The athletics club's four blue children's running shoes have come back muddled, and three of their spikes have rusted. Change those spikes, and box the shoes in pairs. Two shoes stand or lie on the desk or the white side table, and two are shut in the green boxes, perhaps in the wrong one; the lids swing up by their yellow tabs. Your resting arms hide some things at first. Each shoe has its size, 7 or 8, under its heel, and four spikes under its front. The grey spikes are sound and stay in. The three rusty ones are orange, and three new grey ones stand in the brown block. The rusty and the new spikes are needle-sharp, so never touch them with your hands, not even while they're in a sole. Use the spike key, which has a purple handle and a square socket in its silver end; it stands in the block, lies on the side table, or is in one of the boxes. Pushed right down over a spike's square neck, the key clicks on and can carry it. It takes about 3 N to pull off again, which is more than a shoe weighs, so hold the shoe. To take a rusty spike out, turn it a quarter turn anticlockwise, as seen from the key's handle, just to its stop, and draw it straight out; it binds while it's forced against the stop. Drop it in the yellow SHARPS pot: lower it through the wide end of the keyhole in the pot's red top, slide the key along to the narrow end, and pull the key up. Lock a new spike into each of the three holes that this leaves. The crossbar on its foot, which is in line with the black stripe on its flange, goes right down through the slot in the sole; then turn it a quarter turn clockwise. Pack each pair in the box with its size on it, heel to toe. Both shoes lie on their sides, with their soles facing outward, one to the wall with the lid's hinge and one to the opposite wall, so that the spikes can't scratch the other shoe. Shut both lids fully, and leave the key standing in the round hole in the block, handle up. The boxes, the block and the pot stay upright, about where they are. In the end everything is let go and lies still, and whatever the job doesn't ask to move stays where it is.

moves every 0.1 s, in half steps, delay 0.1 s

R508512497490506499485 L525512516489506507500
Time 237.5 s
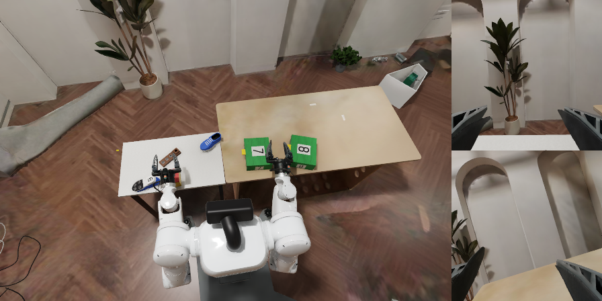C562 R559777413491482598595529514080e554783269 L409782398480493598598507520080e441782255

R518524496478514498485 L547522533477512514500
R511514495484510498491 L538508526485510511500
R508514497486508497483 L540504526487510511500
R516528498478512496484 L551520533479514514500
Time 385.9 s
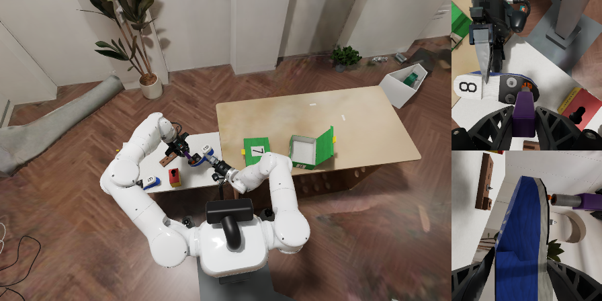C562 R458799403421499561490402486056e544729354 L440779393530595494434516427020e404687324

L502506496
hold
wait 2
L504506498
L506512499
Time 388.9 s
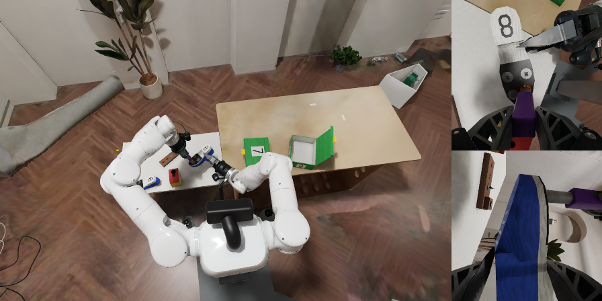C562 R459800403421500561490402486056e544729354 L441782391530595495555478420020e405686324

L498504502492466503490e508492503
L496504500490466503490e512488503
L492492501496482504490
L488484503
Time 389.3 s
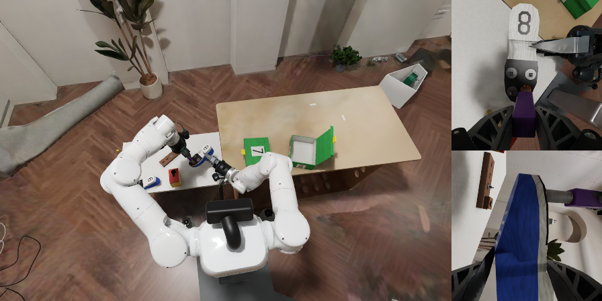C562 R458799403421499561490402486056e544729354 L441782391530595495571474434020e406684324

R502504498 L483464504
R504508498 L479448506e521460492
R510516503496502496490 L485460511e520466496
R510514503 L493480509
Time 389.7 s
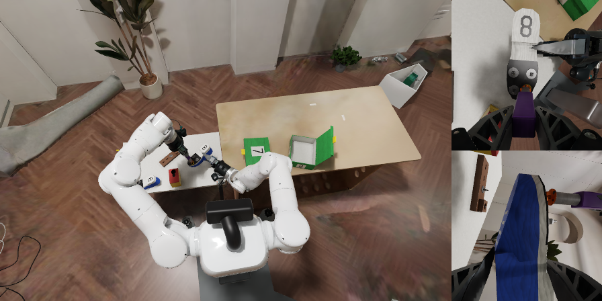C562 R457798402420498560491401485056e544729354 L438775391529596496571475434020e407681323

R508508503 L500494502
R506504503 L502496502
R504504502 L502496502
R502502502 L502496502
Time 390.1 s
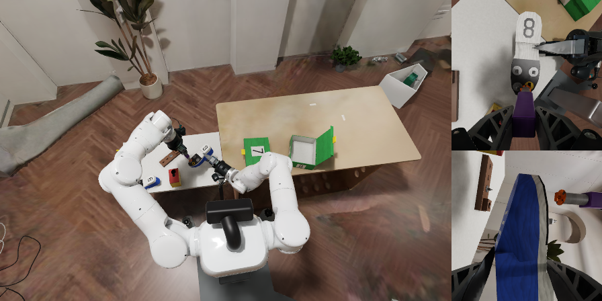C562 R458799403420499560490401486056e544729354 L438775391529596496571475434020e408679323

L502496502
hold
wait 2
L477514490505512511490
L452530479510522521490
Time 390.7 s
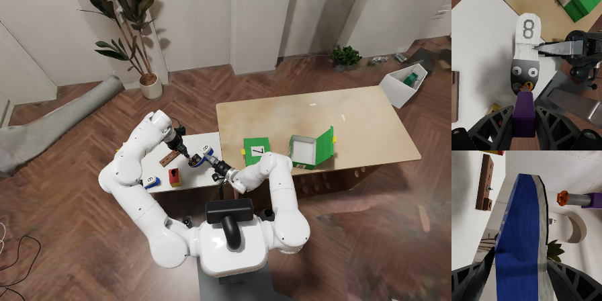C562 R458799403420500560490401486056e544729354 L437775391527596497570478431020e408679322

L440538472508524523490
L440538474506522521490
L448534479506518517490
L452536479505516515490
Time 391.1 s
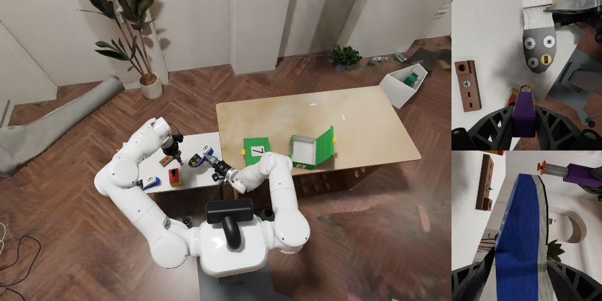C562 R458799403420500560490401486056e544729354 L425783387512599500560493420020e407677319

L454534481503516512490e500496496
L457532484503516512490e502496498
L463524486503514512490
L475522490501512506490
